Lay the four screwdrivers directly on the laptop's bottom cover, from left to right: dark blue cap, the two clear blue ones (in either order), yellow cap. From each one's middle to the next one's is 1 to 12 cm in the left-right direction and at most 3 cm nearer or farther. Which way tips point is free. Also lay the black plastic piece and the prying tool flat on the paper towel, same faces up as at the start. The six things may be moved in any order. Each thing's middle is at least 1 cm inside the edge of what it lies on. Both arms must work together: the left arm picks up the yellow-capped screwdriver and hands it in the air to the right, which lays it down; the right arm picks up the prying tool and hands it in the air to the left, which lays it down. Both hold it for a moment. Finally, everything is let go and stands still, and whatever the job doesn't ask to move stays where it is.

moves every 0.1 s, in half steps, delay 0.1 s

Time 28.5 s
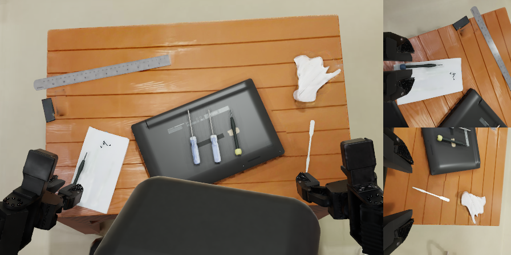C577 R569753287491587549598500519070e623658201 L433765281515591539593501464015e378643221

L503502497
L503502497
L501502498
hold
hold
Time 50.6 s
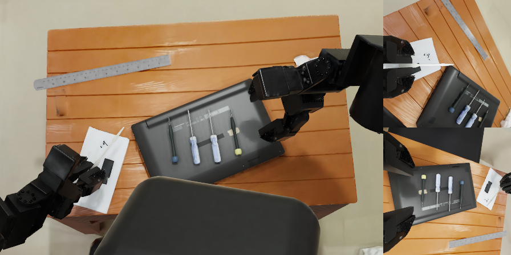C577 R533742312454588489478500598060e620652266 L445762288527582550587501450007e379648222

L450566452494452499493
L472554468496468499493
L489536478498484500493
L498524492500494500493
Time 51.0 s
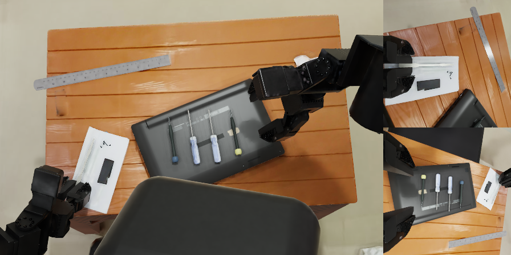C577 R532741312454588489478500598060e620652266 L438771282515584553596501472007e381652218

L501522496
L503512497
L503504497
L503502497
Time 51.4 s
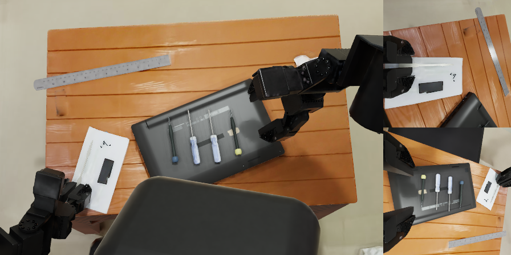C577 R532741312454588489478500597060e620652266 L437775282514583553596501473007e382654217

L503502497
L503500497
L503500497
L503500497
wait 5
L500500500500500500514
L500500500500500500514
L500500500500500500512
L498500500500500500506
